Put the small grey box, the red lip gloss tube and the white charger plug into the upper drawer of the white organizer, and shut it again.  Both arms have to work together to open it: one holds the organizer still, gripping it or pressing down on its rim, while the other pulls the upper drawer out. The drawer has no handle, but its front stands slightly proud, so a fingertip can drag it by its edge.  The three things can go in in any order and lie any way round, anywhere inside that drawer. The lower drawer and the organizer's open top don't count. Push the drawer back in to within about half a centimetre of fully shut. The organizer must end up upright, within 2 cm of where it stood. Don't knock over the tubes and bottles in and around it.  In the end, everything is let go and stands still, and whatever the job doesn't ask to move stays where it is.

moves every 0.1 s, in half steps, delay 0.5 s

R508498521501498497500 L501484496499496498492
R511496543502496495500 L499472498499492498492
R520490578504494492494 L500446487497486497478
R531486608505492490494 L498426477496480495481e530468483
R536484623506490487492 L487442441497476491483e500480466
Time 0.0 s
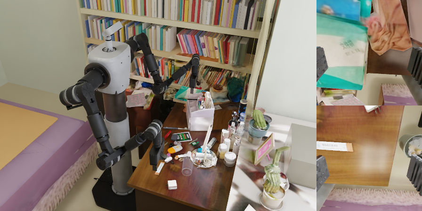C535 R501794531500600501468501405080e442782540 L573794733500600501468501405080e512779725

R537482629506490487494e522502560 L475466415500474487488
R538484633506488487493e519500559 L468488405498480490489
R538484629506486487495 L468500412499484492493
R538486633508488486493 L475506439501490496495
R539488635507490485494 L483506466501496497500
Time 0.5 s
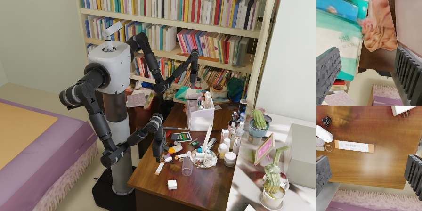C535 R507792547506600503473505404073e445783549 L572782728504600499482500402049e514775721

R541492634507488485494 L491504486e505512519
R541496634508486486500e508494552 L497504499e514510527
R541500630508488486495e508492540 L503504508
R542502627508488486500 L501504508
R542504627508488486495 L499504504
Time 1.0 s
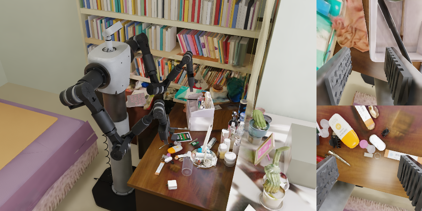C535 R518788580519598509484512402059e451783566 L566778707513599499499499400032e507775712

R542508627508488486500 L499504504e515508529
R543510629508488486500e509488524 L499504504e519510534
R543512629508488486500e514484514 L502504512
R542510615506488487494 L501504508
R539508612509488488494 L499504504
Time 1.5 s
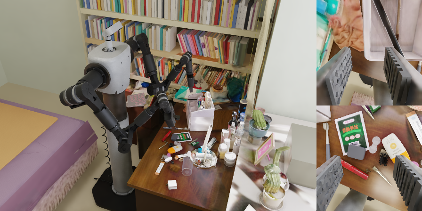C535 R531787613531593517497519402050e453782580 L566778706513599499500499400031e509776715

R526506584505492492500e514484510 L499504504e513506523
R511504553502496495500e517484489 L499504504e517506528
R508500523 L502504510
R501500508 L501504508
R497498503 L500504506
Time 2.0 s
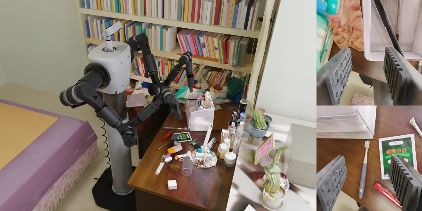C535 R544791645541587527510525404043e454779589 L566778706513599499500499400031e511777719

R497498503 L499504504
R497498503
R497498503
R497498503
R497498503
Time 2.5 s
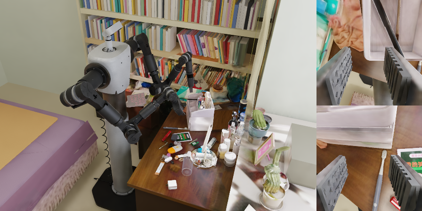C535 R547792654544585530514526405042e457776590 L566778706513599499500499400031e512778722

R497498503
R497498503
hold
R498506501512496509500 L503516501499500498500
R499512498523494517500 L507532502501500496500
R505522492536492527512e510498469 L506548504
R505530492547490536512e516492462 L506556504501500497500e482534545
R520538480548490538509 L504550505e487530547
R526544484545490537505 L503540508
R525532487534494528500 L501522504500500500468
R520518491524496519500e532468482 L498506501500500500468
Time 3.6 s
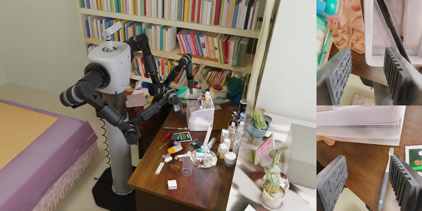C535 R546793656534584543515540410046e458776589 L566783706515599499500499400031e510781724

R512508498512498510500e519480482 L498500501500500500485e507502514
R504504494 L500500500500500500492e507502514
L503500503500500500491
L500500500500500500491
hold
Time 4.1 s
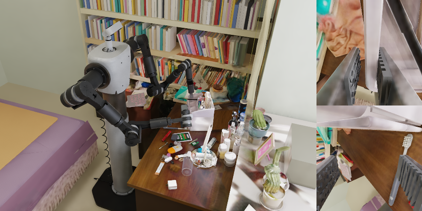C535 R550802653506567574505574433058e463772584 L568792707516599499500499400012e507786731

hold
R513504502
R528506500
R528508500
R525510499
R513512495e513484484
R503514490e504496477
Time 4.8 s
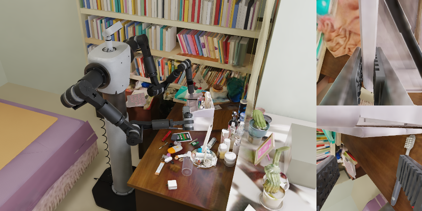C535 R552803652503565576503576435058e466769583 L567792707516599499499499400009e508787733

R499518485
R500516487
R499510492
R501506496
R501504496
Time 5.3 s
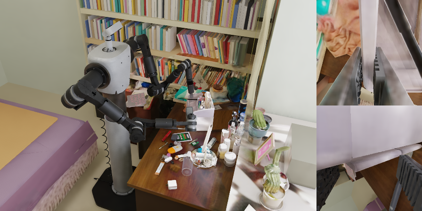C535 R557805653503564577504577436059e470764582 L567792707516599499499499400009e508787733

R501504496
R499506498
R499504498
R499504496
R499504496
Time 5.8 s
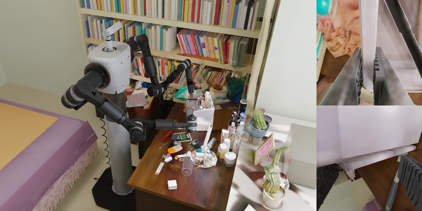C535 R558806652504563577505577437061e470763581 L567792707516599499499499400009e508787733

R501504497
R501506497
R499504496
R499504496
R499506498
R501506496
R500508494
R490508495
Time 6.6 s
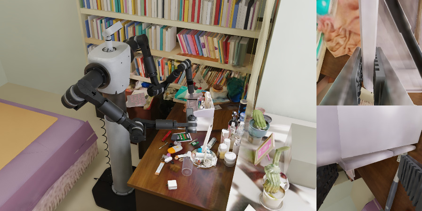C535 R558806651504563577505577437061e470763580 L567792707516599499499499400009e508787733

R480506497
R464508496
R454508498e463542475
R445510497e457546471
R440510494
R439508497
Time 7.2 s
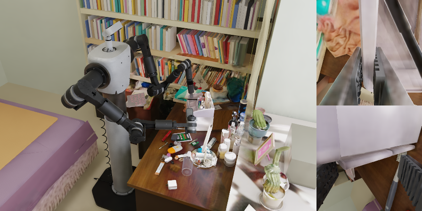C535 R557806651504563577505577437061e469765580 L567792707516599499499499400009e508787733

R439508497
R437510497
R440510499
R444510497
R450508497
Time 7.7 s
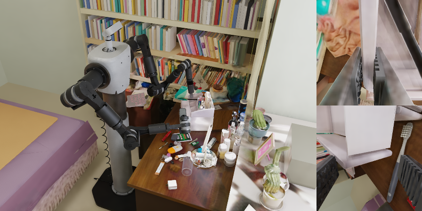C535 R545805651505563577505577436060e459775575 L567792707516599499499499400009e508787733

R471508498
R489508498
R497506499
R499506498
R499506498
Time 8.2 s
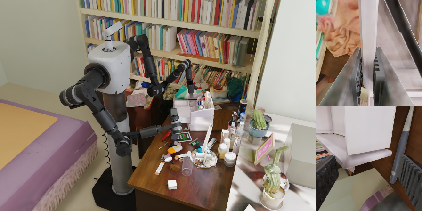C535 R530806651505563577505577437060e449785572 L567792707516599499499499400009e508787733

R497504499
R497504499
R499506498
R499506498
R497504499
R497504499
R499506498
R499506498
R498490507
R498474518
R495456508496494495500
R492444495492488490500
R491472482482476479500
R489500476471466468500
R487514471469464467492
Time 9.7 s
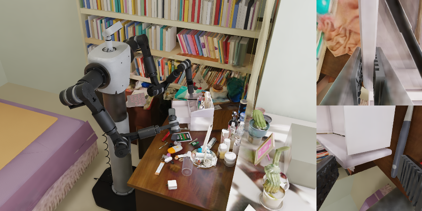C535 R527806651504564577503577436060e447786571 L567792707516599499499500400009e508786733

R486518469471464468492
R484520468471464468494
R484520468469462467500
R484520468469462469494
R484520468469464469495
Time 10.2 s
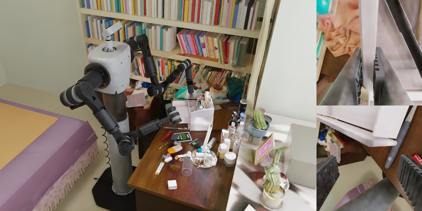C535 R524800649501575566530563428057e452781567 L567792707516599499499500400009e508786733

R485518469472466470495e499492473
R485518471472466470500e497494474
R489514481480476480500
R491508486487484488500
R495504493495492493500
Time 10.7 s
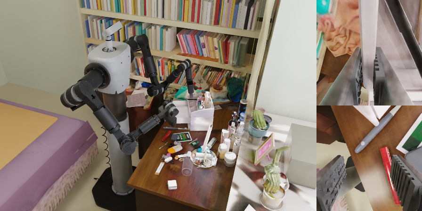C535 R520806641507589544569528433044e455776558 L567792707516599499499500400009e508786733

hold
hold
hold
hold
R503516501
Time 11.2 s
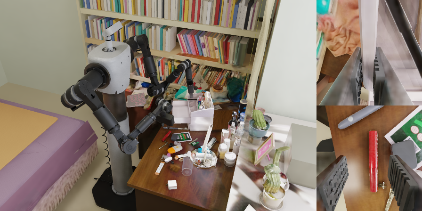C535 R517809635517594530586501448040e455775552 L567792707516599499499500400009e508786733

R504534501
R506554500
R506568500
R502562499
R497550499
R497542499
R497536499
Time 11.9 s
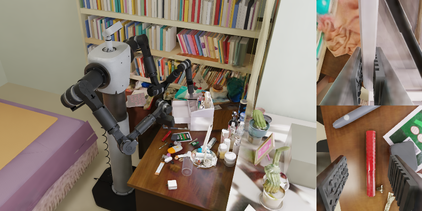C535 R518813635518594530586500449040e453776552 L567792707516599499499500400009e508786733

R496522501498500501460
R496506501498500501460
R498500501500500500477
R500500500500500500487
R500500500500500500487
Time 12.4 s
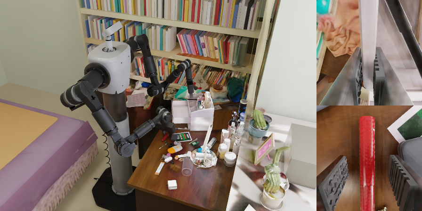C535 R519827635518594530586500449040e449779552 L567792707516599499499500400009e508786733

R500500500500500500487
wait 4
R500478500
R500454500
R503416501502496499490
R504386501
R510368503499496498490
R512362509499494496490
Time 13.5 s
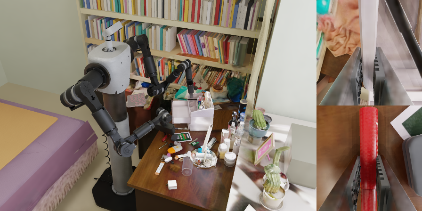C535 R518828634517594529586500449014e449779552 L567792707516599499499500400009e508786733

R534396552501480496490e563450556
R550436590501466497490e566448587
R555472616502464499490
R560496623500464500490
R553502615500464500490
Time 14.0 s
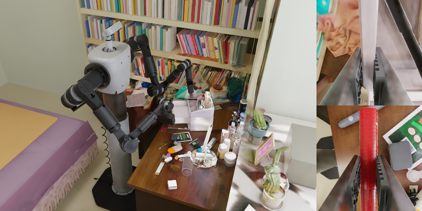C535 R518804635515595529588501452014e458771554 L567792707516599499499500400009e508786733

R549500610500468500490
R534500581501478502490
R520496554501486502490
R510498526500492500490
R501496508
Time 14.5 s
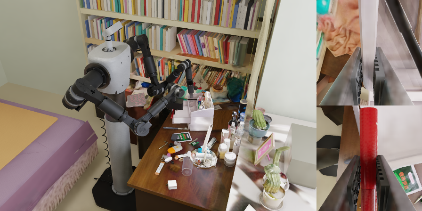C535 R531793659507594533598500480014e473758574 L567792707516599499499500400009e508786733

R501498502
hold
hold
hold
hold
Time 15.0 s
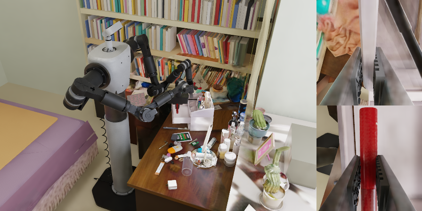C535 R538794673501594534600500496014e478747590 L567792707516599499499500400009e508786733

R500516500
R500532500
R499550498
R497564499
R496558499
R496546499
R498534501e500502494
R497530499e501498491
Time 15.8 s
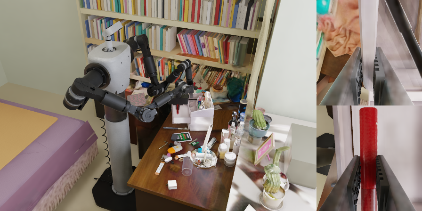C535 R539797674502594534600499496014e478748590 L567792707516599499499500400009e508786733

R499518496498500501514
R501506497500502500513
R500500500500500500509
hold
hold
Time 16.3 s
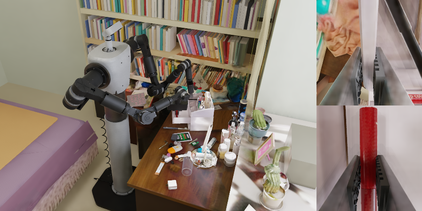C535 R538810675501594534600500497014e475752590 L567792707516599499499500400009e508786733

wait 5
R500482500
R500464500
R502430499
R502406499
R499420462505510496500
R494448426508520497500
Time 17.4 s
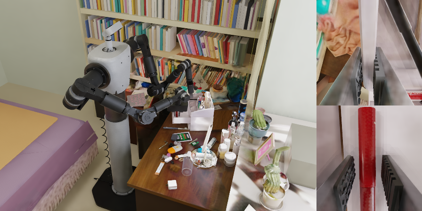C535 R538811674501594534600500496027e476752589 L567792707516599499499500400009e508786733

R489490395509524497500
R486522381511528496500
R483542376510528498510
R482546381509526501510e434560390
R484556397506520500513
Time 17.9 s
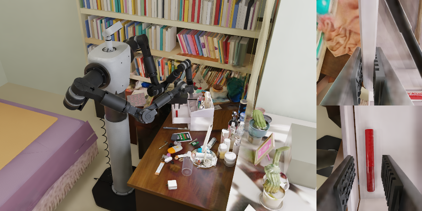C535 R537792670504593536600499492027e477749583 L567792707516599499499500400009e508786733

R487564411504514499510
R489552436503510501513
R491536458501506502510
R495516481
R499504496
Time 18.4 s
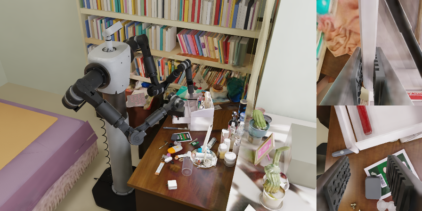C535 R533798642515589542595499469040e466764556 L567792707516599499499500400009e508786733

hold
hold
R499516498499500496500
R501532497497498492500
R501554497496498489500
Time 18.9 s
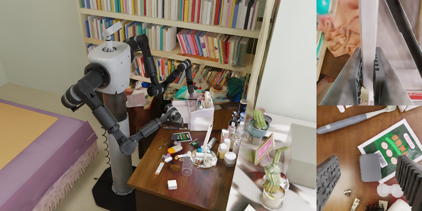C535 R531807630517589543593500463056e457770545 L567792707516599499499500400009e508786733

R501566497495498485500
R495564498497500492500
R493554498
R497544499
R498540501
R498522501500500500460
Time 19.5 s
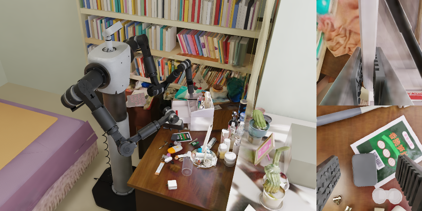C535 R533814630524588541593491464056e453773545 L567792707516599499499500400009e508786733

R496508499500500500460
R498500501500500500461
R500500500500500500463
R500500500500500500464
R500500500500500500464
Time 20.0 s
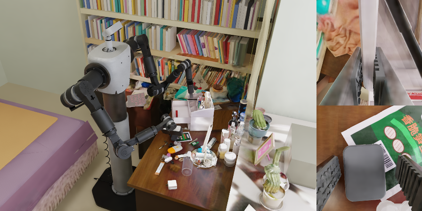C535 R533826629526588541593489464048e448777545 L567792707516599499499500400009e508786733

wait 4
R500480500
R500460500500502500490
R502428499500506500490
R504400499500508500490
R508382510502510499490
R512376521502512499490
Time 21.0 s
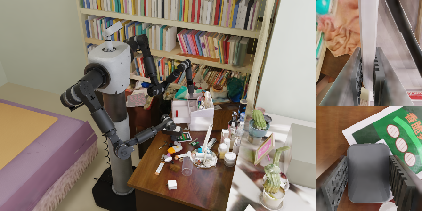C535 R532826629526588541593489464038e449777545 L567792707516599499499500400009e508786733

R521398558502522499490e550478567
R528426588503534501490e546490602
R528458618507536502490
R527484631508534504490
R525496633506534504490
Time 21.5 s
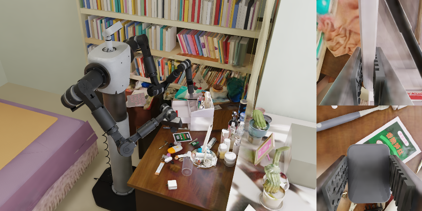C535 R532805630527588539590491457038e455772547 L567792707516599499499500400009e508786733

R525496633506534504490
R519496623504530505490
R517496611504528505490
R511496581503520503490e517460564
R505496556503510501490e518462532
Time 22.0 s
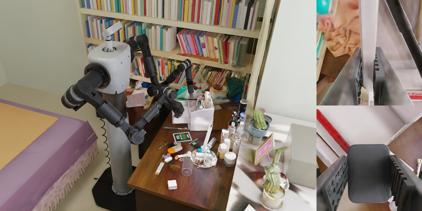C535 R540792653537588530571495430038e465767571 L567792707516599499499500400009e508786733

R506496521
R500496506
hold
hold
R509516501
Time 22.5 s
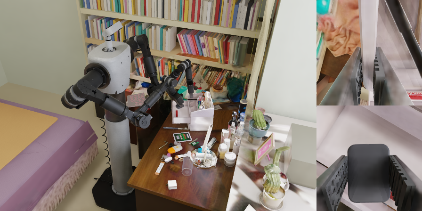C535 R545793679540588524551500414038e469761596 L567792707516599499499500400009e508786733

R515530501
R521550499
R525562499e504496494
R516558498e505494490
R508544493
R503534497
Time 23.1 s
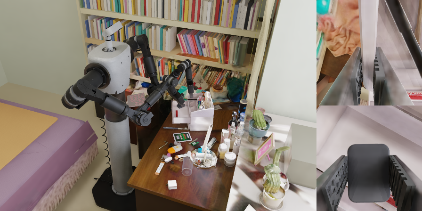C535 R546793681541588523550500413038e470759597 L567792707516599499499500400009e508786733

R499532498
R497520499501500502514
R497506499501500502513e505494496
R500500500500500500510e505492496
R503500497
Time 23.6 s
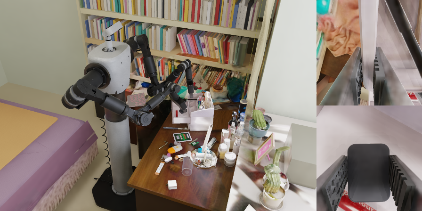C535 R551806681541588523550499413038e470759597 L567792707516599499499500400009e508786733

hold
hold
hold
hold
hold
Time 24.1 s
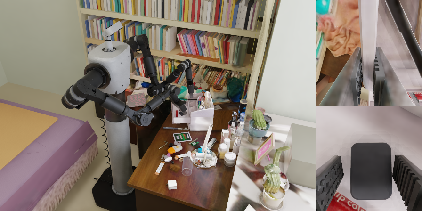C535 R551810681541588524550500414050e470759596 L567792707516599499499500400009e508786733

hold
R496480499
R492460501
R484424497
R478396493
R476418447500504500500
R474456405498510501500e511504413
R474486377498512501507e499516392
R477500368498510501507
R477510366499512503509
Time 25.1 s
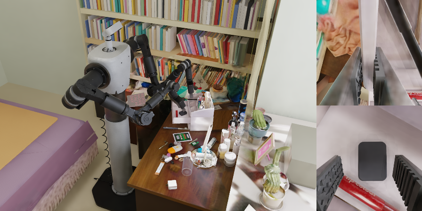C535 R548799680540589523550500414050e471758593 L567792707516599499499500400009e508786733

R475510367497512503507
R475510367497512503509
R475508367499512503507
R474508365499512504500
R473508367499512504500e450518410
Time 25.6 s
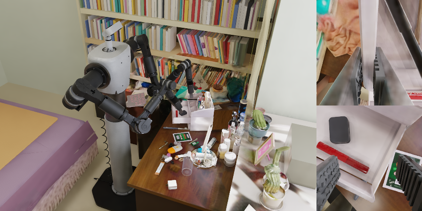C535 R540790655541589519543500410059e471759572 L567792707516599499499500400009e508786733

R473508367497514503500e446514411
R472510370497512503500
R472510365497512503500
R471508364497514503500
R472508365499512503500
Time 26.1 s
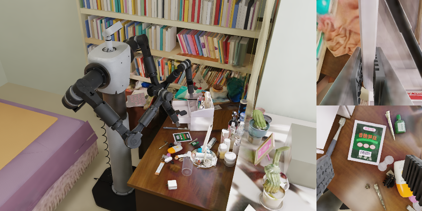C535 R533791621539591515534501406070e462764547 L567792707516599499499500400009e508786733

R472508365499512503500
R470508366498512505500
R470510364498512505500
R471510364497514503500
R473512363497514503500
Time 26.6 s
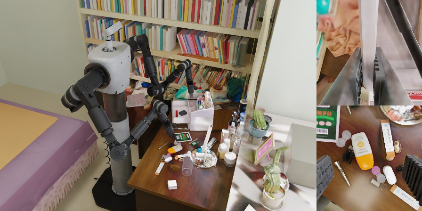C535 R526793588538592510523501403070e448764524 L567792707516599499499500400009e508786733

R490526367497510503500e431464440
R503538369497508503500e440470454
R517544383
R527552394
R520540427
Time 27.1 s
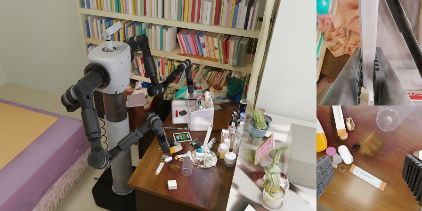C535 R519794555536593505514501401070e429759504 L567792707516599499499500400009e508786733

R511526454
R507514478
R502504493
hold
hold
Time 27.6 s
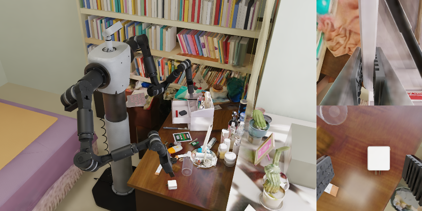C535 R522804525535594503510499400070e418755496 L567792707516599499499500400009e508786733

R499518503
R499534504
R498556505
R498568507
R496564508
R496552506
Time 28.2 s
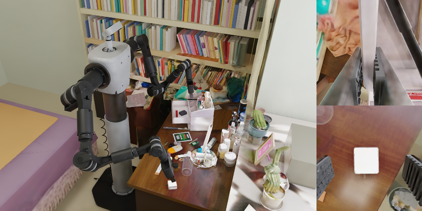C535 R524807521534594503509499400070e417755496 L567792707516599499499500400009e508786733

R497544503
R496538501
R498520501501500502460
R499508503501500502460
R501502502500500500460
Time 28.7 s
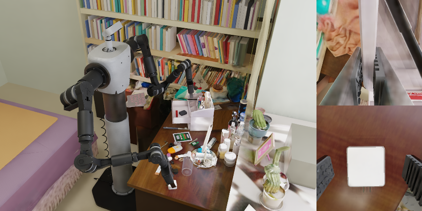C535 R524820521535594502509499400070e416760499 L567792707516599499499500400009e508786733

R500500500500500500460
R500500500500500500460
R500500500500500500460
hold
hold
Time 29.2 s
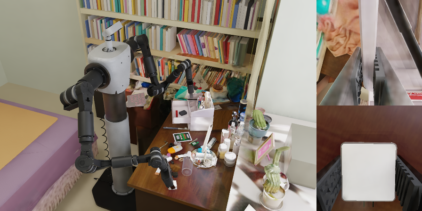C535 R524827522534594503509500400045e415762500 L567792707516599499499500400009e508786733

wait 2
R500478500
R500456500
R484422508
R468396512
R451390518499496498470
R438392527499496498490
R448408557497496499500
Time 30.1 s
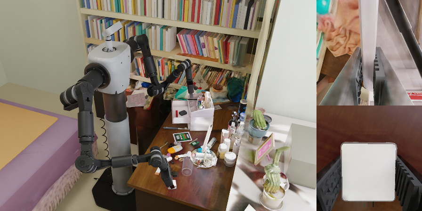C535 R523825522533594503509500400044e415761500 L567792707516599499499500400009e508786733

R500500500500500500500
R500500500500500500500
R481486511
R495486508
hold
